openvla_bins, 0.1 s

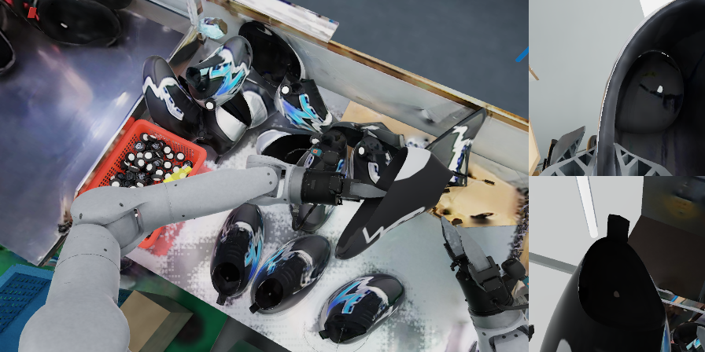R 328 88 665, -45 -89 1, 16 -7 98, 82. L 228 42 721, 94 12 -32, -29 -19 -94, 7. Camera 992, 0 -34 -94

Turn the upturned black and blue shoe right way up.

126 125 128 128 128 128 255 128 128 128 128 128 128 0
